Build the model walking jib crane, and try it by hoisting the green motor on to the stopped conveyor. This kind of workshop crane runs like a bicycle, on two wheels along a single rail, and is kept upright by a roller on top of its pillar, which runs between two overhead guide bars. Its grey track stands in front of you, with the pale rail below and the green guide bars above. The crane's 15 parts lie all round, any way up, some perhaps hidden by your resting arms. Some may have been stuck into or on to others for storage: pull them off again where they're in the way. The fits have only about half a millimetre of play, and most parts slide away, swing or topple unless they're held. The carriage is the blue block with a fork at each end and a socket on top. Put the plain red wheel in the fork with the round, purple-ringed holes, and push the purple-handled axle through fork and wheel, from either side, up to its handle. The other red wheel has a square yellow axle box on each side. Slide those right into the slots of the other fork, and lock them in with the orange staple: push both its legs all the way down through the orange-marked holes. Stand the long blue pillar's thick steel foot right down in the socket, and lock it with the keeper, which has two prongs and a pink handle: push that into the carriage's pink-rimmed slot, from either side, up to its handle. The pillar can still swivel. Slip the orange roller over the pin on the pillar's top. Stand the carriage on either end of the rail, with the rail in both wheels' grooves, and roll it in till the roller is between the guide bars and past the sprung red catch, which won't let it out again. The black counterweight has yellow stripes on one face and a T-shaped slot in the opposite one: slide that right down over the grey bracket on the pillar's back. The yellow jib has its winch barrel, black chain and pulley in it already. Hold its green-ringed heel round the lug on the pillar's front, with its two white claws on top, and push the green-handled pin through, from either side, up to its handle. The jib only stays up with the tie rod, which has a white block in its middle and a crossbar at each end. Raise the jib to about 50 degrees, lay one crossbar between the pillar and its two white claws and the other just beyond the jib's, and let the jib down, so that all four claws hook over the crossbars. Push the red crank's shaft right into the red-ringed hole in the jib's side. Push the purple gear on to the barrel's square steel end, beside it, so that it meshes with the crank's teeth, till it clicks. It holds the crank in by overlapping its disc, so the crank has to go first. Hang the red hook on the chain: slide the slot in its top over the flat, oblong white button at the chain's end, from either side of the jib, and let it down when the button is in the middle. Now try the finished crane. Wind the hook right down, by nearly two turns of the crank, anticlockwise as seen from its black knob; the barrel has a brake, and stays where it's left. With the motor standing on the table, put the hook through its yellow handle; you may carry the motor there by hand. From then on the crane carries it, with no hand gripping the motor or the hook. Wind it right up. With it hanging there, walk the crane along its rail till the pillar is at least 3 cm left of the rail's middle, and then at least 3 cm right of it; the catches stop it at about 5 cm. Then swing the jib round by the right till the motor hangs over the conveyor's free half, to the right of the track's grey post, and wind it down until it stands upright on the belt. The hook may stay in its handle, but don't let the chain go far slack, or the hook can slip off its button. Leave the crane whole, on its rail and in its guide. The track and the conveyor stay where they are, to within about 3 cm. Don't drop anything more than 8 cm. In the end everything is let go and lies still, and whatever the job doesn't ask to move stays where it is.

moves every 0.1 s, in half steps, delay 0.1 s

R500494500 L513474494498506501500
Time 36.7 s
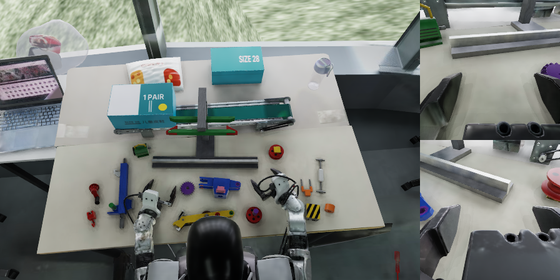C564 R542760341449534579585503553082e561739259 L454763336528525593596495472083e449745247

R500490500 L526450489499512503500
R500486500 L548442479496522505500
R503484501 L561448475496530505500
R506484501 L561460472495530506500
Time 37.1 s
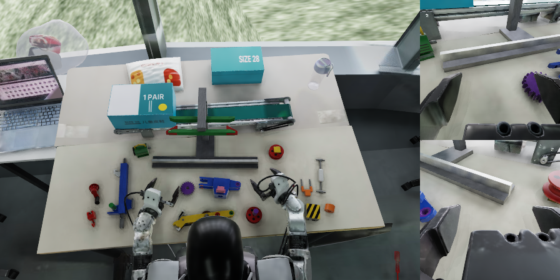C564 R542759341448534578584503554082e561739259 L459755334536526590593497464083e446744246

R504480502 L564468470495532506500
R503478501502500499500 L569470469493532507500
R503478501 L559476473495528506500
R503478501506498498500 L563478471495530506500
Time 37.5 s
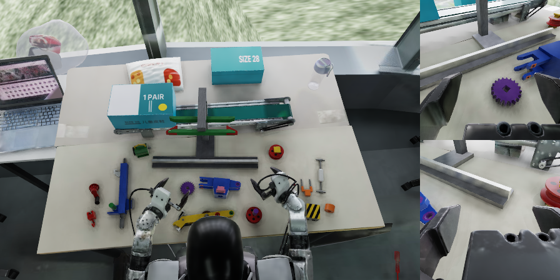C564 R542756341448535578584502555082e562739260 L470748329551530581585500447083e442742247

R503478501506496498500 L568480468495534506500
R501480502506496498500 L558482472495530506500
R501480502507496495500 L560488471493530507500
R499478503508496494500 L568490468493532507500
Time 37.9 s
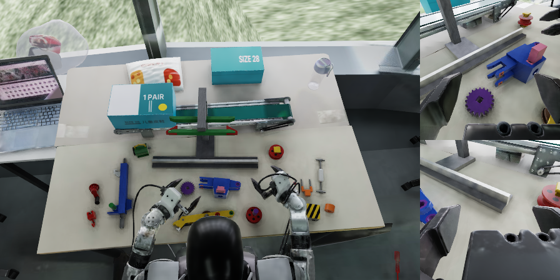C564 R542753341447534578583499556082e563738260 L481744325564533570573502432083e440740251

R499480503507496495500 L556494471493528507500
R499480503507494495495 L557498470493528507460
R499480503508494494495 L565498467492532510460
R502482503508496494500 L556500471493528507475
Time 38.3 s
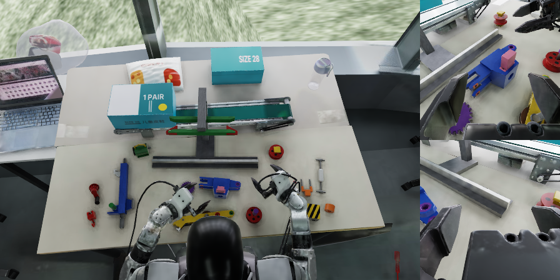C564 R541751341446532577581495559079e564737260 L492742320574537556560503420059e439740258

R502480503508496494500 L554508470491530508494
R502478503508494494500 L560510468492532510500
R501480504508496494500 L552508474494526509500
R502480503508496494500 L554516472491526508500
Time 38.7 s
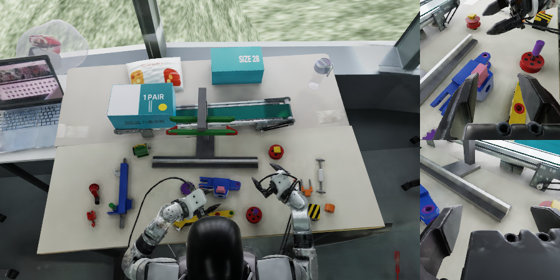C564 R541748341444531577578491561078e565737260 L504741315582542540543504410044e440739267

R502478503508496494500 L562518469491532508500e516488552
R502480503508496494500 L552516476493526507500e513488547
R502480503508496494500 L551524475491524508500
R502482503508496494500 L551522479493522507500
